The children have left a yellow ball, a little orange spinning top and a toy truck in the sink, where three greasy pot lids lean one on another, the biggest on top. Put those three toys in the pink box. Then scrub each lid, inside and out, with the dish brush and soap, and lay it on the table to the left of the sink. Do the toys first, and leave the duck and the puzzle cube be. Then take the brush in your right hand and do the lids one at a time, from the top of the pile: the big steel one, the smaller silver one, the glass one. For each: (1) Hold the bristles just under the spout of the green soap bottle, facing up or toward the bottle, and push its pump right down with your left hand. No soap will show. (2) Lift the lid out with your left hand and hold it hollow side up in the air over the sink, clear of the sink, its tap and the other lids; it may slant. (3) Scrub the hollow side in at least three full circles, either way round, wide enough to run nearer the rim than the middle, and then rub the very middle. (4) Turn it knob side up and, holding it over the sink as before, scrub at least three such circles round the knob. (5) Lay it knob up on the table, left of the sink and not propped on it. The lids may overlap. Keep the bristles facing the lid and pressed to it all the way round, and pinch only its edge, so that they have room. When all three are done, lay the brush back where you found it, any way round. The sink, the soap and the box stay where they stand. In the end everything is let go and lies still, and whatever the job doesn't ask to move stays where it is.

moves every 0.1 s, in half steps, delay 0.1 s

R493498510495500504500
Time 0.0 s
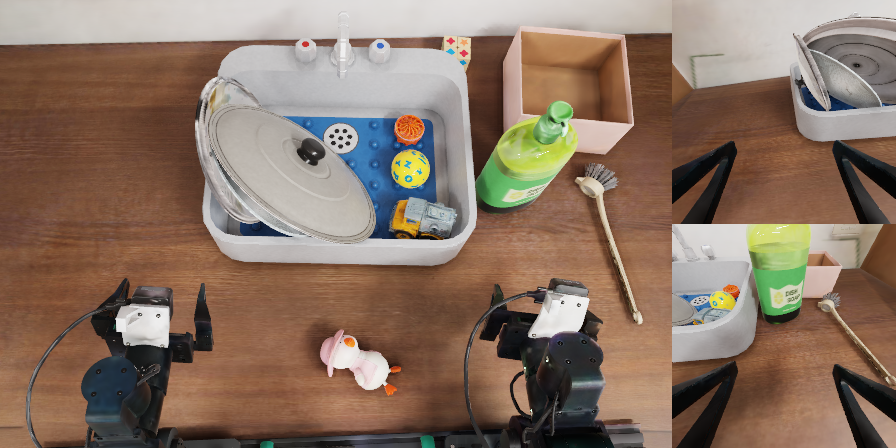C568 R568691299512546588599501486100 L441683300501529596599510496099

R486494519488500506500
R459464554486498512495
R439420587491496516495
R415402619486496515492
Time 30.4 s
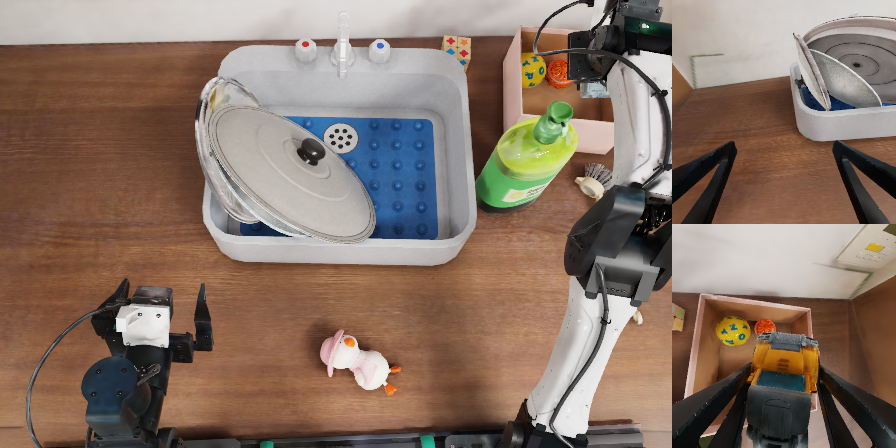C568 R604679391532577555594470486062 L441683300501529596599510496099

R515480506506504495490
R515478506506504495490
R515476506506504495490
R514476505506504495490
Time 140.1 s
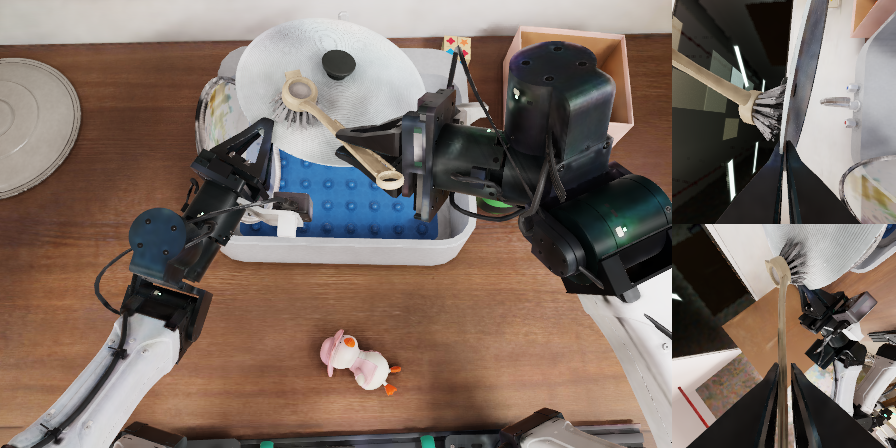C568 R501610313412532534503576435014 L479639338549485586510599512004

R616544520502484501490
R614546561509486502490
R588518589500496500490
R565496597488506496490 L504500498
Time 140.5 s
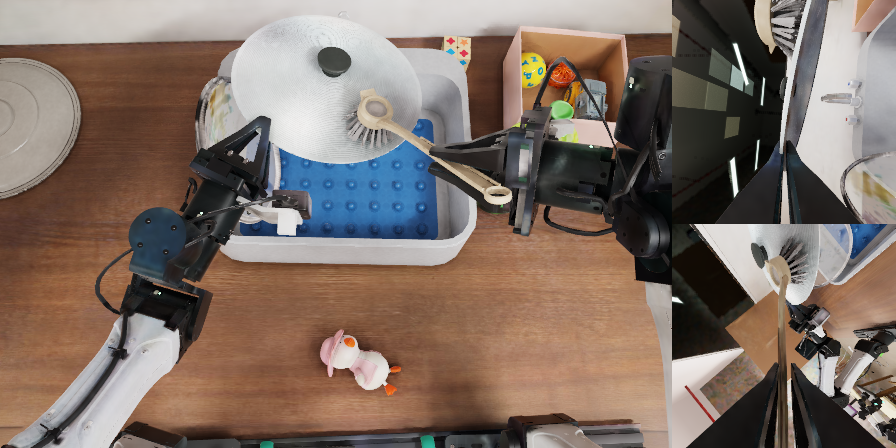C568 R522614314411533532503574433014 L478639339547485587509599512004

R535494569491506496490 L506498495500506497497
R518498539 L508498493500506497497
R511504518 L506502495
R509506514 L505504496
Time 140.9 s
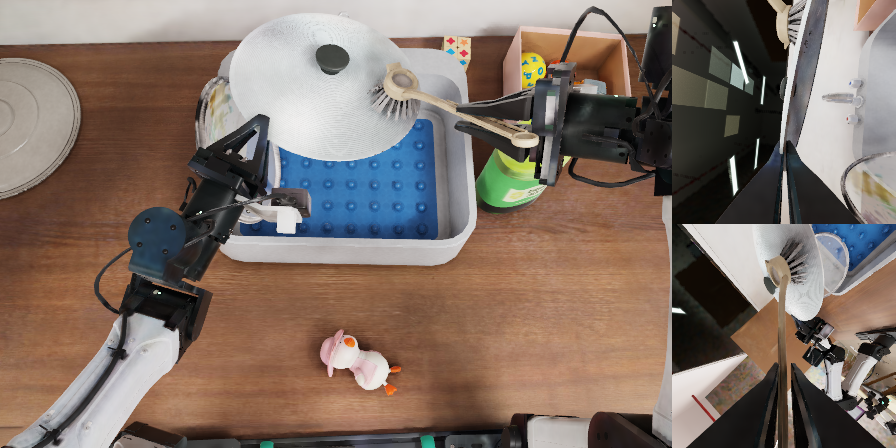C568 R528613323412535532502570429014 L478638339547484587511599512004

R506508515 L505506496
R506508515 L504506498
R506508515 L501506498
R504508511 L500506500
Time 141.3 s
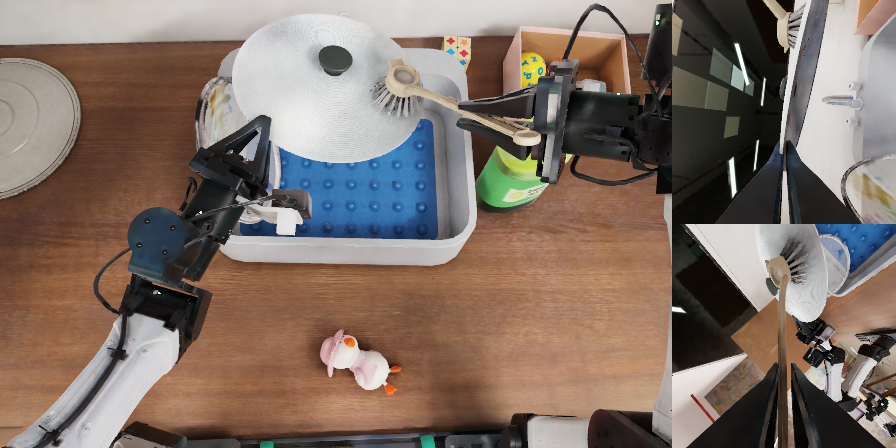C568 R528613324412535533502571430014 L479638338548484586511599512004

R502508507 L500506500
R500506503 L500506500
R500506503 L499506502
R502506501 L499506502
R502504501 L499506502
R500504500 L500506500
L500506500
L499506502
R503500502 L500506500
R505496506497502500490 L500506500
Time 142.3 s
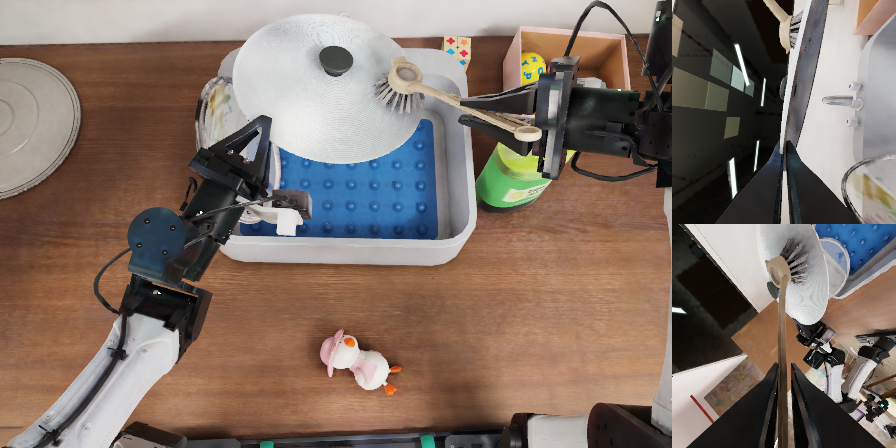C568 R529613325413536533503571430014 L479638338548484586511599512004

R520484513500508500490 L500506500
R534472518504512498490 L498504499
R556478515520512483490 L463504499499488494497
R569484512540508467490 L426506499497474490497
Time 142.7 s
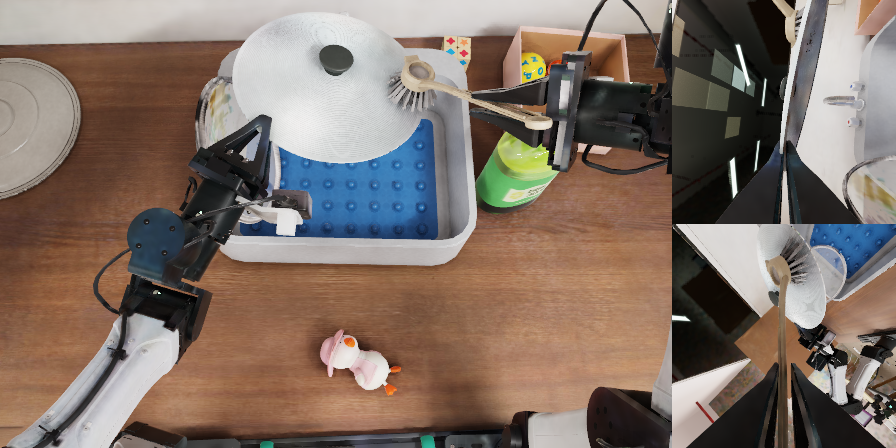C568 R533613327415539536500568426014 L479637338548483586512598513004

R572502487570492437490 L379522504491456486497
R569514465590474415490 L343544512486440482497
R567534451594456398490 L326564519481432478497
R566542442592446392490 L321572518481428476497
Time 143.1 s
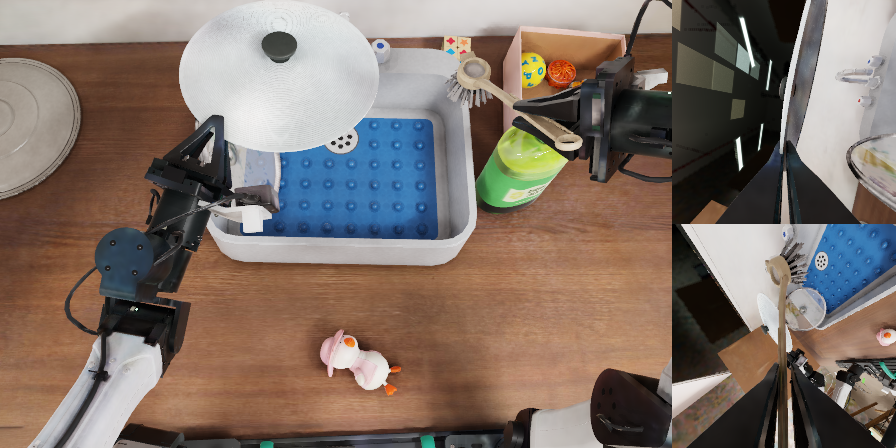C568 R545619326428554543521577440014 L462636338530479593517597517004

R565546437586438390490 L321582515481426476497
R567548441578434391490 L320592512481426476497
R572544444572426391490 L326610509474426481497
R575538447566420392490 L333626502469428484497
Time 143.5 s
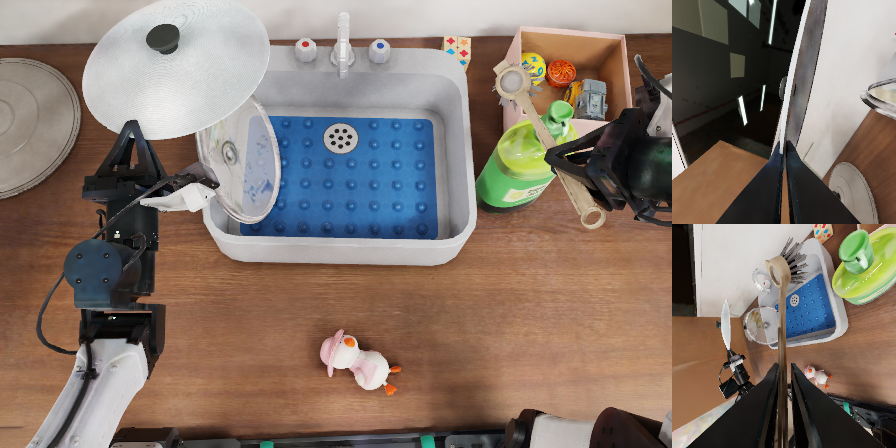C568 R556628318448571548571567479014 L435643339493480598524595521004

R577532448561414393490 L357640490462438504497
R577530448556408392490 L376648484454450518497
R576526449549402392490 L416672482439472534497
R575520454544400393490 L449686481430492543497
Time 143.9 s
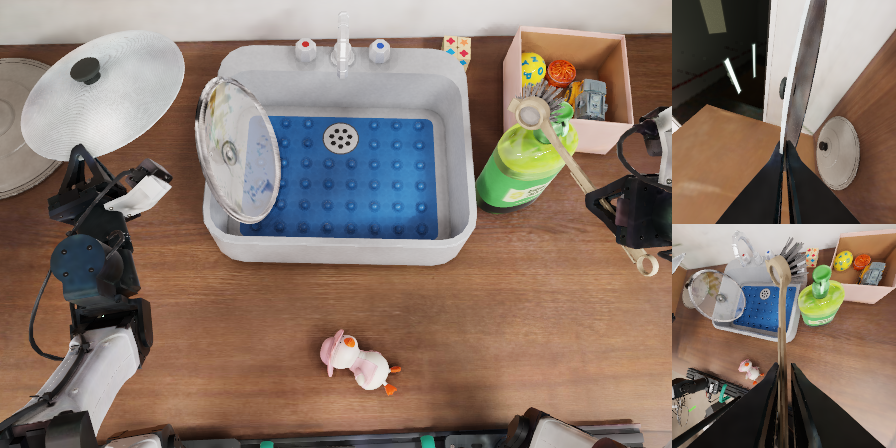C568 R568636310465580550594530517014 L415656339467491594521596517004

R575520461538400393490 L474670481439502537497
R574522465531402396490 L490650483451508528497
R575526474524410395490 L495616486469504514497
R576528485520418394490 L494594488480500507497
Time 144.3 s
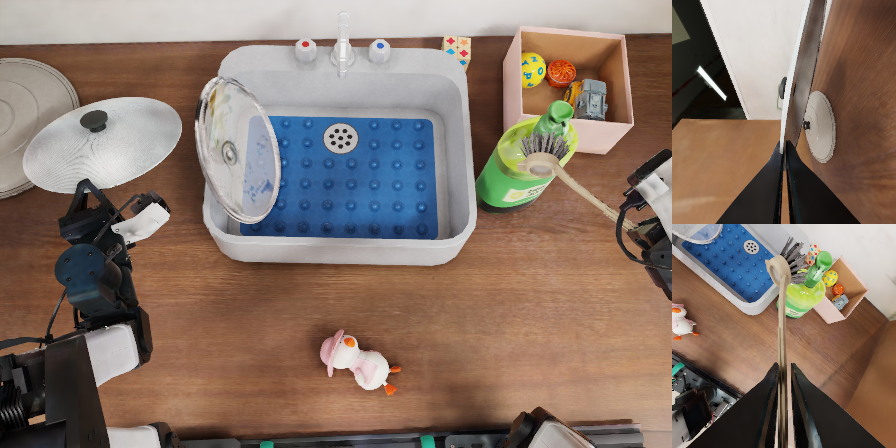C568 R584643303487585551574474562014 L408680337463508593505600493004

R568526496518438403490 L493572490485498504497
R560524503518454413490 L491560488483496502497
R537508508519474442490 L499544484482504501514
R516494509518486466490 L503532482480512503506
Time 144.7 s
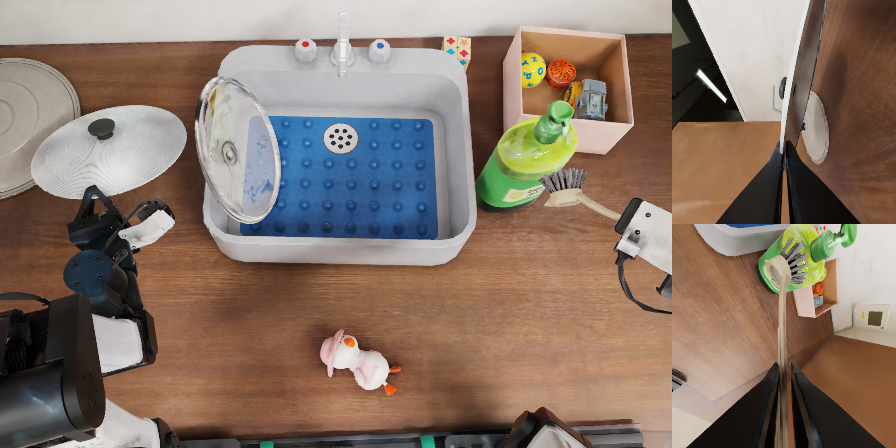C568 R596649304511580559533441573014 L408685337464508593503600493005

R502484507515492484490 L508550473469518501507
R495484504512496491490 L511564468460522500500
R493484502512496494490 L505576464457512500508
R493484502512496494490 L499578464458502503506
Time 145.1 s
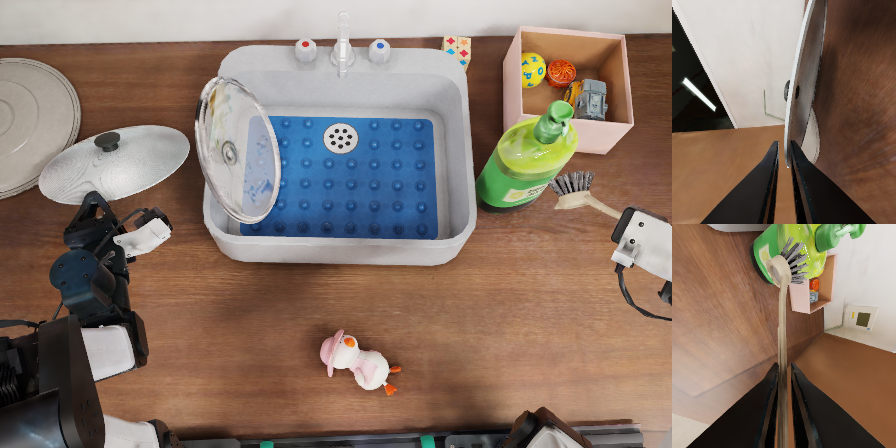C568 R598650304517577562526436572014 L408689335471519594505598482014

R493482502511496496490 L495574474459498504509
R492482504511496496490 L490568480459496504507
R492486504508496496490 L489566484459496504509
R493492502506496499490 L490560490461496505507
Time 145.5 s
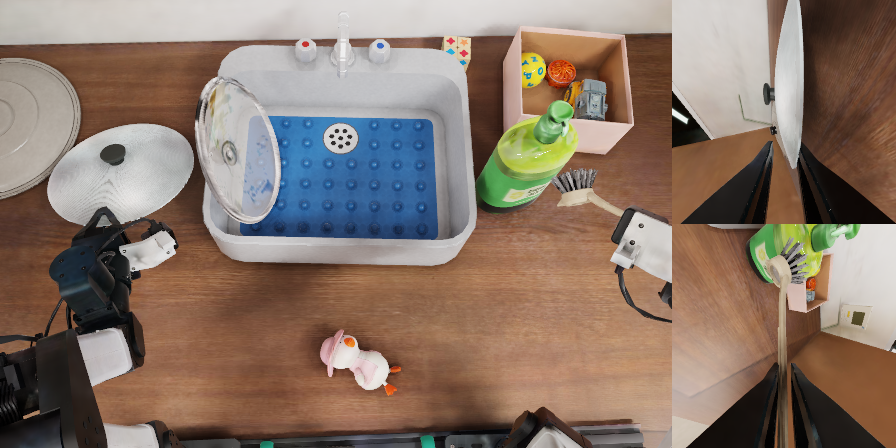C568 R598649304519574564524433570014 L409699332473538588508592463026

R495498504 L494552475465498506506
R495500504 L496550459470500507500
R496500502 L503524447480502507500
L508508436484502505500
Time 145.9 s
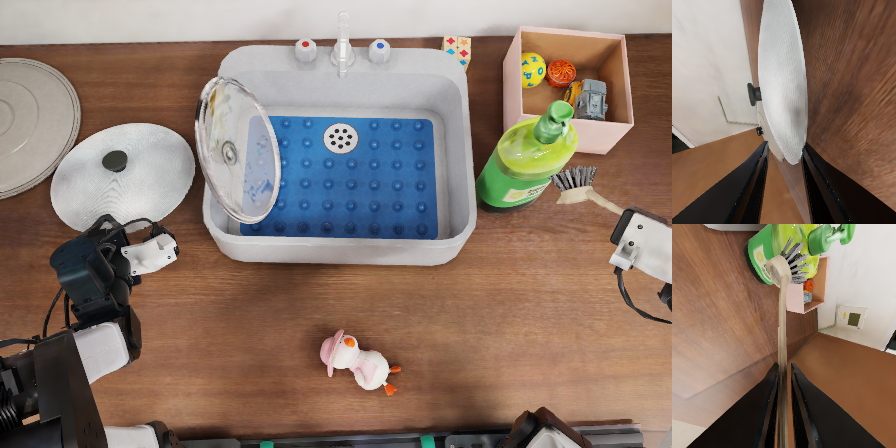C568 R598648304518573566523432570014 L409704330472549583510587452033

L504476438486502505500
L501448453489502504500
L508440453490502503500
L514434455491502498500
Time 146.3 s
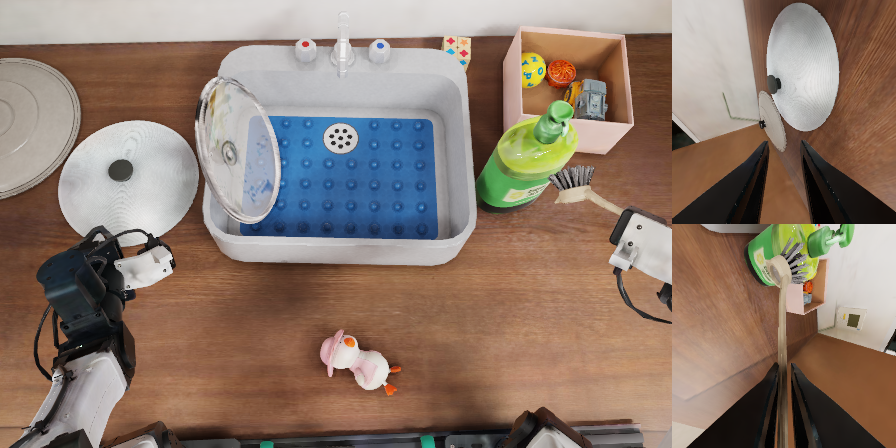C568 R597648304517573566523432570014 L410695321472550582510586450033

L549438472493500482500
L583444490495496466500
L622456512495498451495
L638464519491498443495
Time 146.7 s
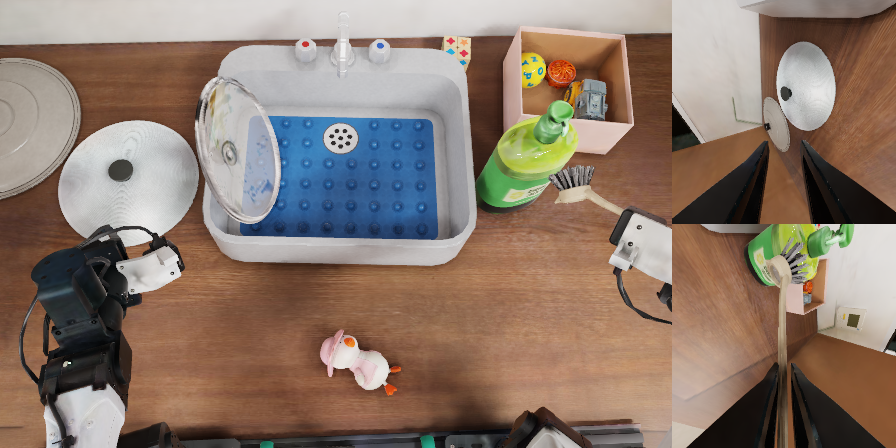C568 R597648304517573566523432570014 L421682318481554582517584449032

L646470520485500441494
L647476521481500443500
L648478519478502446495
L648478517477502450500
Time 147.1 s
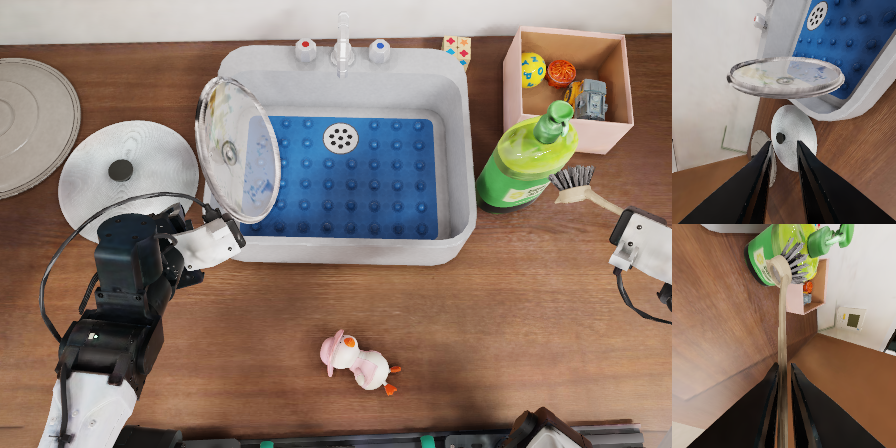C568 R597648304517573566523432570014 L446673322503557582535576446026

L648476517476502452495
L650478518475504456500
L651480519475504456495
L654480519476506459500
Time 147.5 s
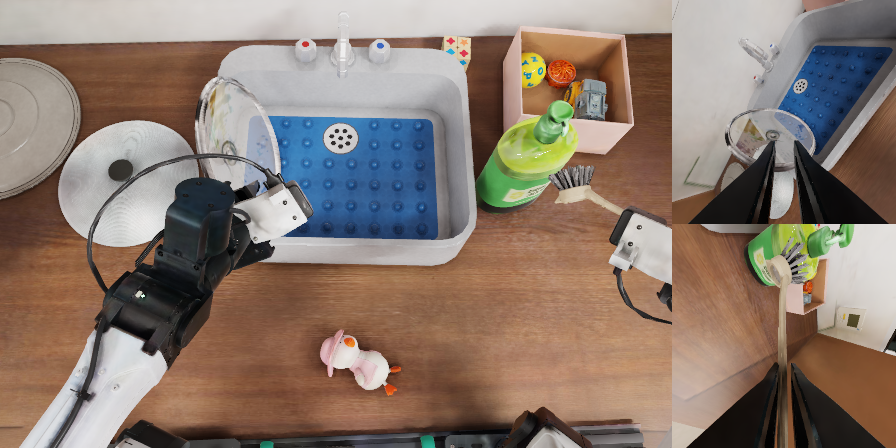C568 R597648304517573566523432570014 L477662327529557577552558438019

L656482520477506460495
L660480521477506460500
L660484521477506460495
L659488522478506463500
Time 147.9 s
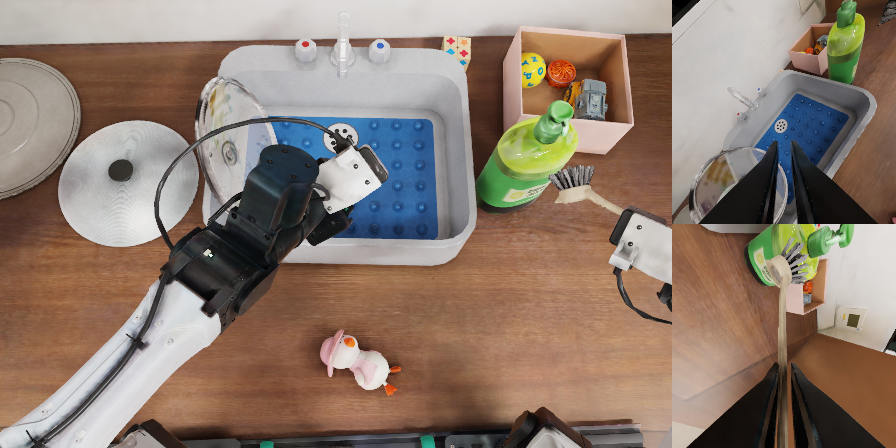C568 R597648304517573566523432570014 L505653330547551572561540432013

L656490523479506464500
L658490524479508464500
L658490524481508466500
L658490527482508464500
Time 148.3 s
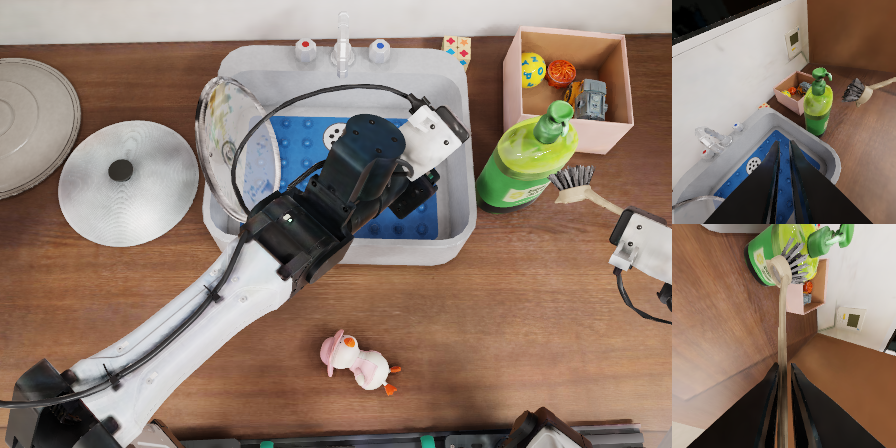C568 R597648304517573566523432570014 L532643335563539567566519427011

L658490524482510464495
L656488525484510465495
R501496506500498503490 L616522522488506483494
R500494510 L577558521492502501500
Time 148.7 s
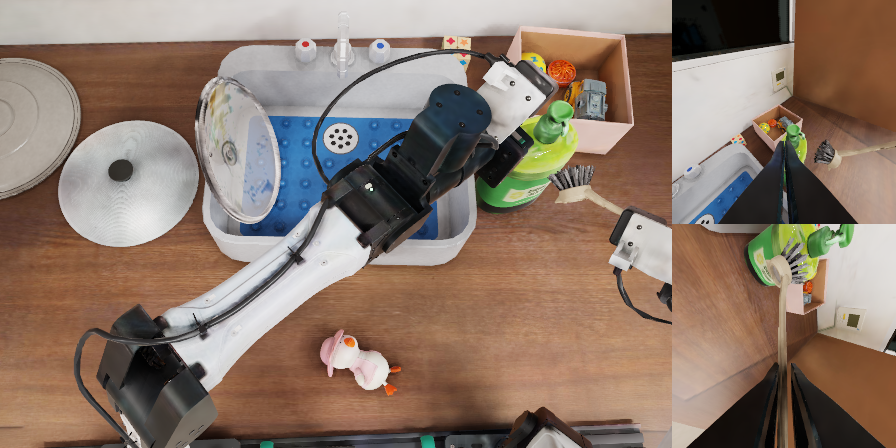C568 R597648304517573566523432570014 L554633339574524563565502424002

R500494510 L540572517493500512500
R501494508 L522566514496500515500
R501490506 L516556509496500515500
R501490506 L514552508498500513500
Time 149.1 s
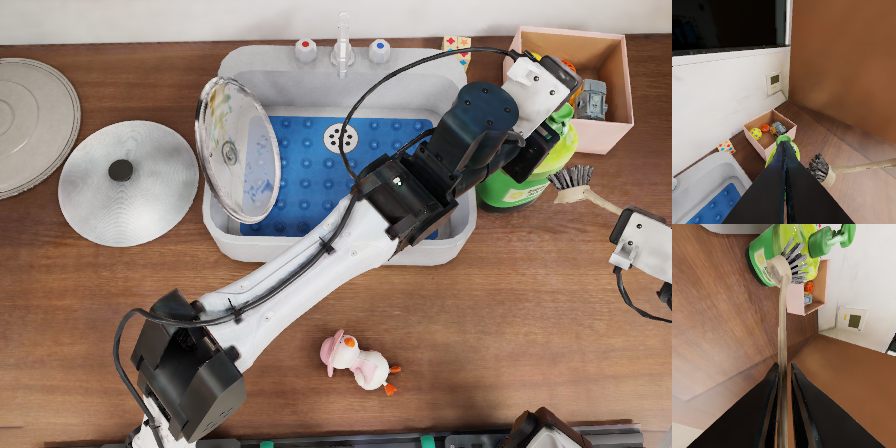C568 R597649305516574566523432570014 L563633341576521562564496423000

R501490506 L511554508496500515500
R501490506 L512558507496500515500
R501490506 L511554506496500515500
R499490504 L508540503499500512500
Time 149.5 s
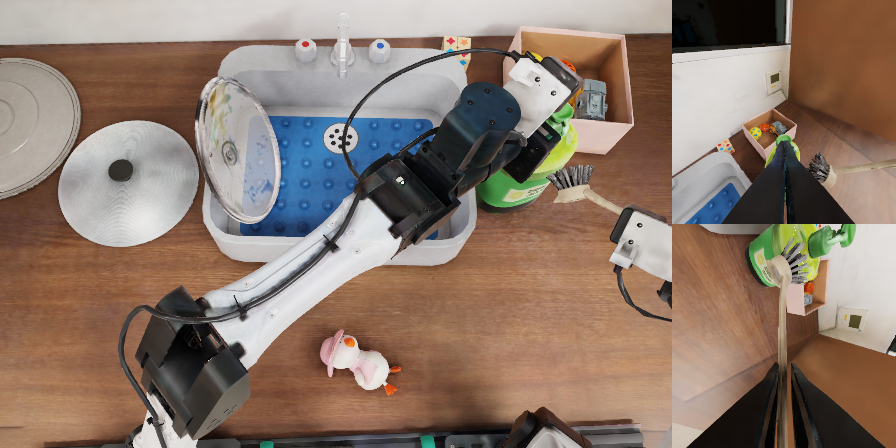C568 R598649305516574565523433570014 L563635341576522561564496423000

R499492502 L503518500501500508500
R499496502
L497496500
L499494502
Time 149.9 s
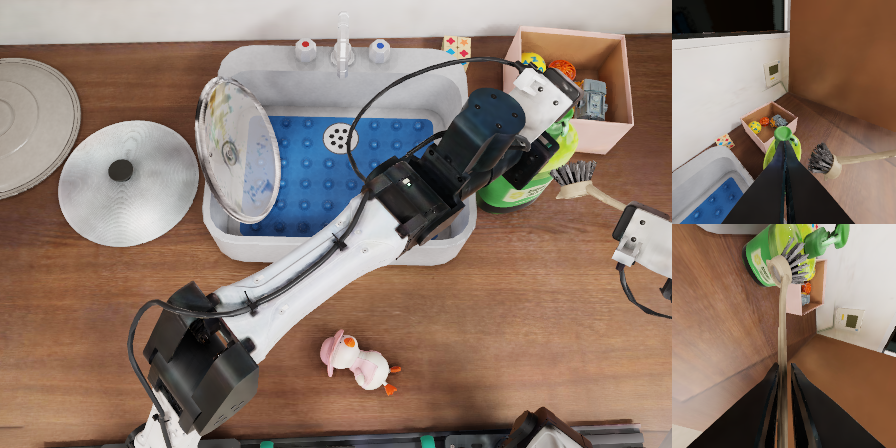C568 R598647306516573566523432569014 L564641341575527561563499423000

L499494502
hold
hold
hold
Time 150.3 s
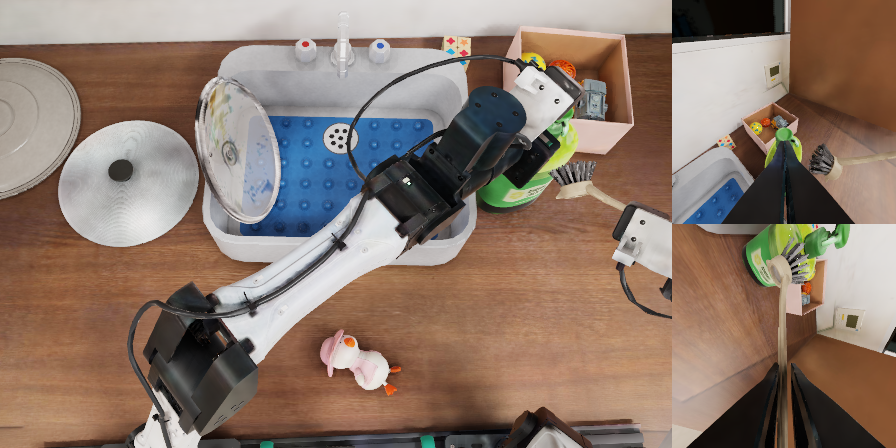C568 R598647306516573566523432569014 L564640342575527561564499423000

hold
R495500506 L506510505
R490500513500502503490 L513522512
R494506528499504502490 L529530525
R504510538496508499490 L541534536
R507506538498506496490 L542538537
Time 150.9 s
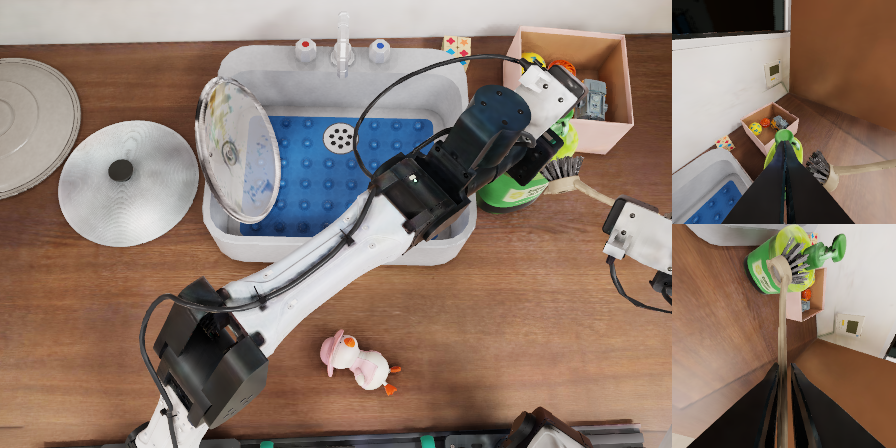C568 R595648308513574566523433570014 L566641343575527561564499423000

R507500528499504494490 L536542532
R506494515502504494490 L521566518496500502500
R508494509504504495490 L508588509494500505500
R510496507504504495490 L500590503494500505500
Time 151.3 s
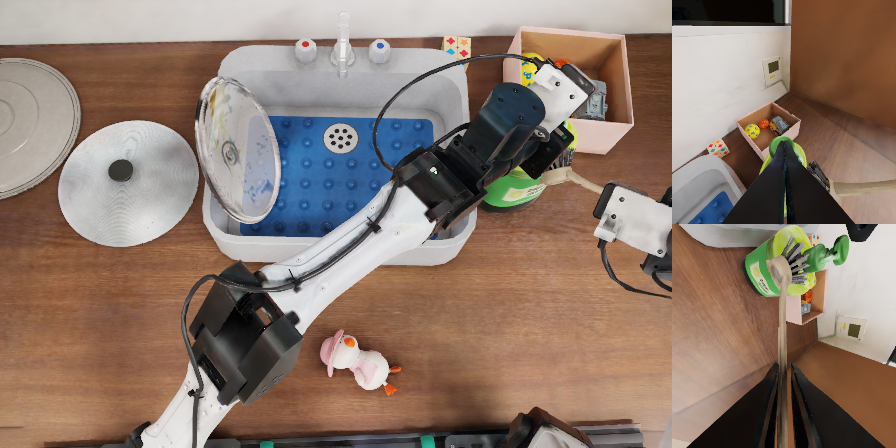C568 R594649313513575565522434572014 L573648348575526561564499423000

R511496506502504497490 L497600500491500508500
R511498506 L496600499492500507500
R511498506 L495614496490500510500
R509498504 L494618495486500515500
